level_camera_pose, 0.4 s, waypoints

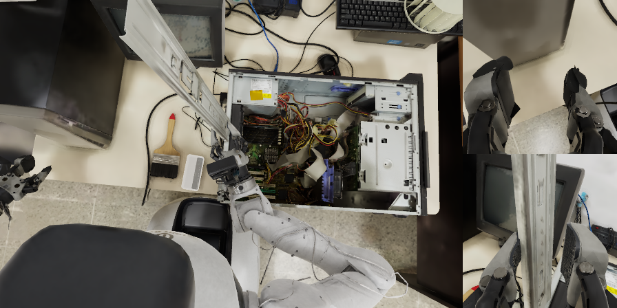R -22 699 164, -34 -20 92, 94 -17 31, 38. L -560 820 75, 37 59 72, 90 -1 -45, 45. Camera 1025, 1 99 13, 100 -1 0
R494675291466480592594483531038 L360705269537559572590499455045

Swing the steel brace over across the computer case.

R507681290480482596594523524036 L360705269537559572590499456045
